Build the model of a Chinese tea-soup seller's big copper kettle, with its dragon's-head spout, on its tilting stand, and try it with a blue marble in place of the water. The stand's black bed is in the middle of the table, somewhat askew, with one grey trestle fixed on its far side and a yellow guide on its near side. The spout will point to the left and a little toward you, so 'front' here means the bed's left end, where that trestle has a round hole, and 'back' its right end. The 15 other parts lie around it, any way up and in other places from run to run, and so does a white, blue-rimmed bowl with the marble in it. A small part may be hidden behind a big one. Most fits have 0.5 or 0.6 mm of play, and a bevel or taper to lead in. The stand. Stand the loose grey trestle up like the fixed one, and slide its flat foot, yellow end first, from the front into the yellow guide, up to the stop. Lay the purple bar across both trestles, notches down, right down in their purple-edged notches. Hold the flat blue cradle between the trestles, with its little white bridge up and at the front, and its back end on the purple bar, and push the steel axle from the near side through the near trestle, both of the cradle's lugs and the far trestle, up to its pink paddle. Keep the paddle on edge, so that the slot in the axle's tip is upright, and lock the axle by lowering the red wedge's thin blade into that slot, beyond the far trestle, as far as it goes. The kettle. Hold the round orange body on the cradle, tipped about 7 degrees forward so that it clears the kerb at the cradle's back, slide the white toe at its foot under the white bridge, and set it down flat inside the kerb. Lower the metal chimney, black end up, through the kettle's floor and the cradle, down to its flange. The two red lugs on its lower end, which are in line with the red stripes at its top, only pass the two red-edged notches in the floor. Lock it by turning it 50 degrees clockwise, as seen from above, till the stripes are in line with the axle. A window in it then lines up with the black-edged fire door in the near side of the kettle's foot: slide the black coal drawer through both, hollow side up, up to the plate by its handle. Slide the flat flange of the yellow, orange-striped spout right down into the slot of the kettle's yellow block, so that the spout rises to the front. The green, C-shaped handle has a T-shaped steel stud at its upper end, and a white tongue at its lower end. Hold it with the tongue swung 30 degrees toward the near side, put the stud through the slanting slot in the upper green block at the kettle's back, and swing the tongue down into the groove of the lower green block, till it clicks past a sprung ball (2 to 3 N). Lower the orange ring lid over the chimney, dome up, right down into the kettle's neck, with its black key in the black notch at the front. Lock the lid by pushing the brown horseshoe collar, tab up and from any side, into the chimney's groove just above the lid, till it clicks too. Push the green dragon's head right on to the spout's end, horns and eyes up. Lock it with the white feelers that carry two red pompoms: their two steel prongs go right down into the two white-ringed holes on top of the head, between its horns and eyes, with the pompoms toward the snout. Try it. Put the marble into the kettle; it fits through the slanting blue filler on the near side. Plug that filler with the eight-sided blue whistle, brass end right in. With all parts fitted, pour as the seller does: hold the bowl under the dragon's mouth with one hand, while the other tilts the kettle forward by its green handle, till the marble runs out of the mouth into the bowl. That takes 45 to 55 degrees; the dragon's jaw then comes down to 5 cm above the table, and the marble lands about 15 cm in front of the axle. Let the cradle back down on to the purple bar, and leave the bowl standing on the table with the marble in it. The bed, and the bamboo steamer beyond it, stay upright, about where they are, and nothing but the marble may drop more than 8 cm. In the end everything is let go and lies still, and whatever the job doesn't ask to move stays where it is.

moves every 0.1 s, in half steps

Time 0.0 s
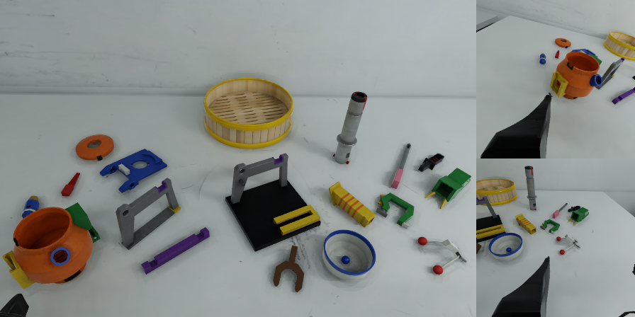C543 R582596289512535593599495489100 L426596291498538593597480510100

L508476507490508507500
L516450517480516514500
L523436531473522519500
L527436540471526522500
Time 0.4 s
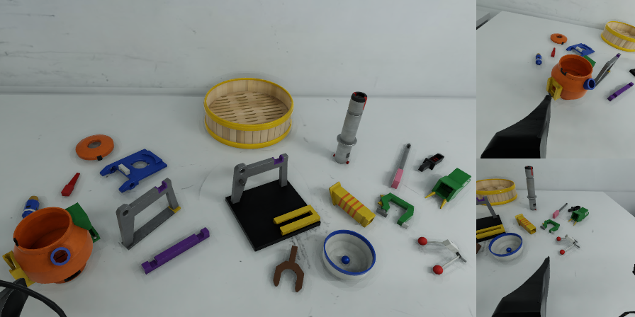C543 R582596289512535593599495489100 L428589294502548587599486505100

L531450548471528522460
L532458556468530521460
L534468564470532520460
L539474570470534520460
